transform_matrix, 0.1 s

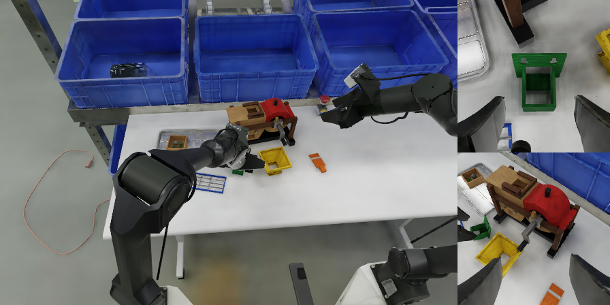R 357 -194 253, 56 53 -64, 69 -73 0, 59. L 355 44 57, 42 -16 -89, -35 -94 0, 60. Camera -137 126 733, 62 -7 -78, -11 -99 0
right matrix: 0.463 0.689 0.558 0.357 0.442 -0.725 0.528 -0.194 0.768 0.002 -0.640 0.253; gripper: 0.059
left matrix: 0.835 -0.350 0.425 0.355 -0.311 -0.937 -0.160 0.044 0.454 0.001 -0.891 0.057; gripper: 0.060

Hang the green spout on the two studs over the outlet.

right matrix: 0.463 0.690 0.557 0.357 0.443 -0.724 0.529 -0.194 0.768 0.002 -0.640 0.253; gripper: 0.060
left matrix: 0.832 -0.348 0.431 0.363 -0.311 -0.937 -0.157 0.039 0.459 -0.003 -0.888 0.038
